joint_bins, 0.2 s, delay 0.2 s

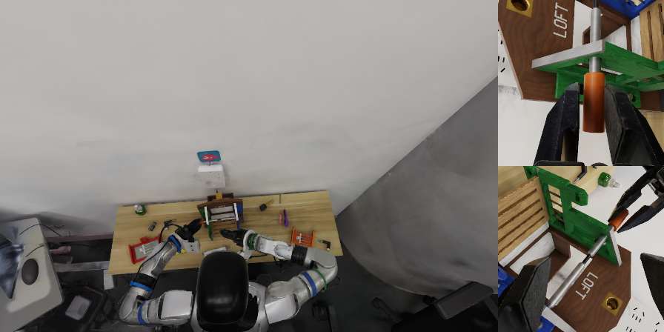R joints -51 -62 65 -34 -50 -1 20, 233 15 208, 36 78 -51, -11 58 81, 64. L joints 0 54 -7 -14 23 -20 -18, 272 128 184, 71 -60 -37, -50 -6 -86, 15. Camera 30 -40 1205, 43 -2 -90, -1 -100 2

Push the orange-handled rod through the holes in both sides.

128 128 128 128 128 128 128 202 126 125 125 125 131 133 127 0
